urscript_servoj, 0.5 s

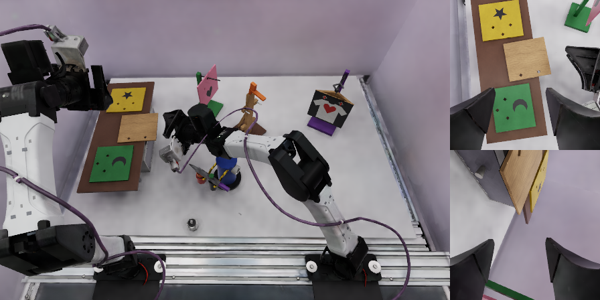R joints 49 133 99 13 -18 -102, 428 211 132, 36 87 -35, 4 36 93, 64. L joints 14 78 98 -56 16 11, 348 352 339, 81 -7 -58, -8 -100 1, 64. Camera -133 7 827, 54 2 -84, 1 -100 -3
servoj([0.8471, 2.3258, 1.7219, 0.2313, -0.3074, -1.7880]) # right
rq_move(68) # right
servoj([0.2447, 1.3644, 1.7083, -0.9849, 0.2765, 0.1881]) # left
rq_move(66) # left

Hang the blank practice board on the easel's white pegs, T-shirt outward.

servoj([0.8689, 2.4236, 1.8574, 0.1744, -0.3281, -1.8037]) # right
rq_move(66) # right
rq_move(68) # left
